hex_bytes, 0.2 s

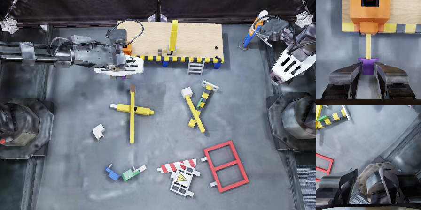R 339 575 273, 0 100 0, 76 0 65, 39. L -115 735 356, 3 96 28, 100 -3 -1, 17. Camera 787, 0 95 31, 100 0 0

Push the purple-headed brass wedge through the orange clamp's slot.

8008008008008008005E98307F7811800800800FFF
